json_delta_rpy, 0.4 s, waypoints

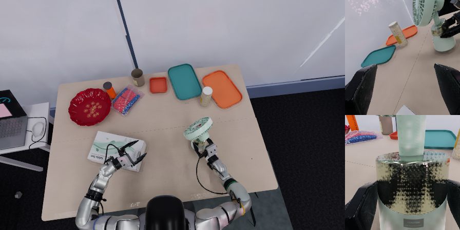R 367 -172 80, 88 47 -9, 47 -88 -2, 68. L 308 114 203, 56 -82 -9, -76 -47 -46, 64. Camera 73 -32 1076, 41 0 -91, -4 -100 -1

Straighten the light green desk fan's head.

{"right": {"position": {"x": -4.3, "y": 113.5, "z": 5.6}, "rotation": {"roll": 0.4, "pitch": -1.3, "yaw": -2.5}, "grip": 0.33}, "left": {"position": {"x": 2.6, "y": -3.3, "z": -0.6}, "rotation": {"roll": 0.1, "pitch": -0.1, "yaw": 0.1}, "grip": 0.80}}
